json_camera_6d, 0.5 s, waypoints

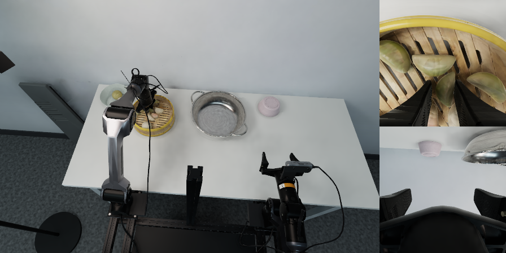R 342 115 863, 6 -70 71, -100 -3 6, 99. L -212 -90 1148, 0 47 88, 53 -75 40, 26. Camera 981, 1 -52 -86
{"right": {"position": [0.342, 0.115, 0.863], "rotation": [0.017, 0.717, 0.697, -0.998, -0.030, 0.055], "gripper": 0.099}, "left": {"position": [-0.212, -0.090, 1.148], "rotation": [-0.847, -0.470, 0.250, 0.532, -0.747, 0.399], "gripper": 0.026}}

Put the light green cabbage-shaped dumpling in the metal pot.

{"right": {"position": [0.342, 0.115, 0.863], "rotation": [0.018, 0.717, 0.697, -0.998, -0.029, 0.056], "gripper": 0.099}, "left": {"position": [-0.212, -0.089, 1.149], "rotation": [-0.847, -0.469, 0.251, 0.532, -0.745, 0.403], "gripper": 0.009}}
